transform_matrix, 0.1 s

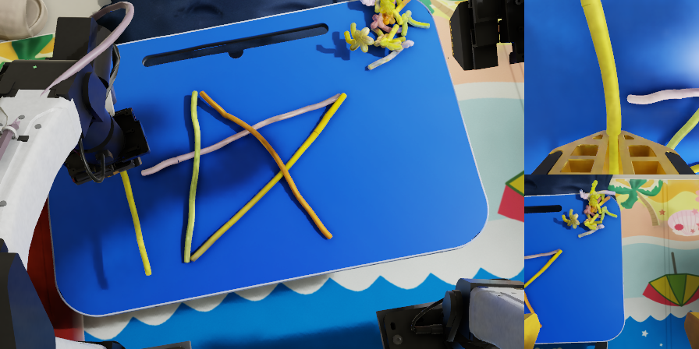R 269 -271 303, 46 -1 -89, 1 -100 1, 94. L 277 178 71, 1 -1 -100, 20 -98 1, 3. Camera 5 2 847, 28 -1 -96, -15 -99 -4
right matrix: 0.885 0.006 0.465 0.269 0.009 -1.000 -0.005 -0.271 0.465 0.009 -0.885 0.303; gripper: 0.094
left matrix: 0.980 0.201 0.013 0.277 0.201 -0.980 -0.006 0.178 0.012 0.008 -1.000 0.071; gripper: 0.003

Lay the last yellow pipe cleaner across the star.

right matrix: 0.885 0.005 0.466 0.269 0.008 -1.000 -0.005 -0.271 0.466 0.008 -0.885 0.303
left matrix: 0.879 0.477 -0.015 0.257 0.477 -0.879 -0.002 0.152 -0.015 -0.005 -1.000 0.063; gripper: 0.000
